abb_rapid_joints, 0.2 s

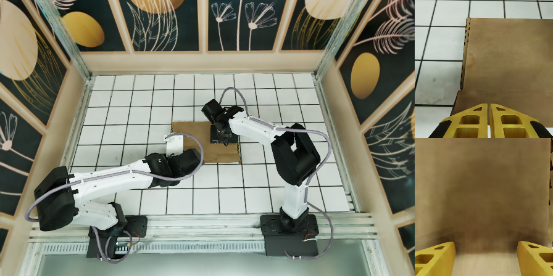R joints 40 108 79 -48 11 38, 326 -81 75, 28 -3 -96, -1 -100 2, 50. L joints -64 78 50 -38 -42 -56, 226 92 149, 73 1 -68, 2 -100 1, 0. Camera -167 -8 963, 49 -1 -87, -1 -100 0
T_ROB_R: MoveAbsJ [39.9,108.2,78.5,-47.9,10.8,37.8], vmax, fine, tool0;
T_ROB_R: g_MoveTo 50.3;
T_ROB_L: MoveAbsJ [-63.8,77.9,50.1,-37.9,-42.1,-55.6], vmax, fine, tool0;
T_ROB_L: g_MoveTo 0.0;

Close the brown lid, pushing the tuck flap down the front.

T_ROB_R: MoveAbsJ [40.2,109.8,78.2,-48.1,7.9,38.2], vmax, fine, tool0;
T_ROB_R: g_MoveTo 50.4;
T_ROB_L: MoveAbsJ [-62.7,79.5,45.6,-31.9,-39.7,-53.4], vmax, fine, tool0;
